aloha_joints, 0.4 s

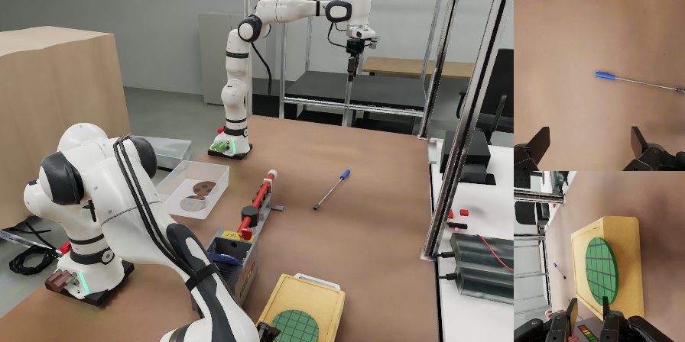R joints -29 44 -2 -92 57 94 -51, 601 -627 137, 14 88 -45, -7 -44 -89, 34. L joints 9 5 -12 -84 2 90 0, 584 517 483, 1 0 -100, -2 -100 -1, 90. Camera 767 -1175 890, -31 83 -47, 94 35 0
[0.164, 0.092, -0.212, -1.463, 0.036, 1.574, -0.007, 1.00, -0.508, 0.764, -0.040, -1.603, 0.994, 1.635, -0.888, 0.38]

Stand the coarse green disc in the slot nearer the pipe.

[0.164, 0.092, -0.212, -1.463, 0.036, 1.574, -0.007, 1.00, -0.542, 0.828, -0.029, -1.534, 1.021, 1.590, -0.890, 0.38]
